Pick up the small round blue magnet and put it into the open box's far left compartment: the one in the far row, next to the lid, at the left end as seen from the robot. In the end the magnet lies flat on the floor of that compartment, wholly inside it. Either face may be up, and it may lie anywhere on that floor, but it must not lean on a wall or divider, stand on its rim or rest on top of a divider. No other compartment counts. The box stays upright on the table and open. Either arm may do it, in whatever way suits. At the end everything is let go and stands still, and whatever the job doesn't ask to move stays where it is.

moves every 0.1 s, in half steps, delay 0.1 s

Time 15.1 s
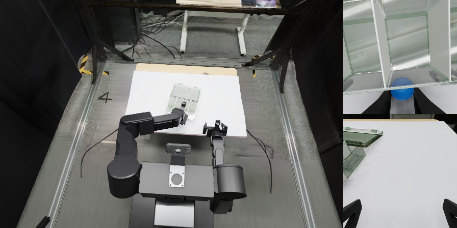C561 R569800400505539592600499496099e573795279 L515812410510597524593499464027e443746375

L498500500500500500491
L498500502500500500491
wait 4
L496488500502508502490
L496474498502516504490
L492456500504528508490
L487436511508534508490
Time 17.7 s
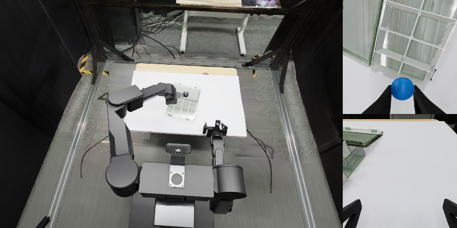C561 R569800400505539592600499496099e573795279 L503785433514596524500524403027e436709383

L493522554504528506490
L491526549506526508490
L492518533504514508490
L495514520
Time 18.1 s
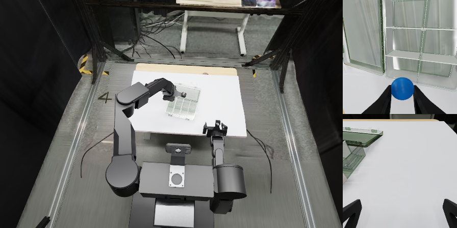C561 R569800400505539592600499496099e573795279 L501790441516596524477527406027e445709384

L501518516502502502490
L503522512
L504522506
L502522500
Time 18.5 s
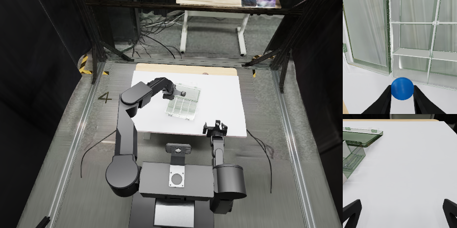C561 R569800400505539592600499496099e573795279 L501792445515595525476529407027e450709385

L500520500
L502518502
L506520500
L506520498
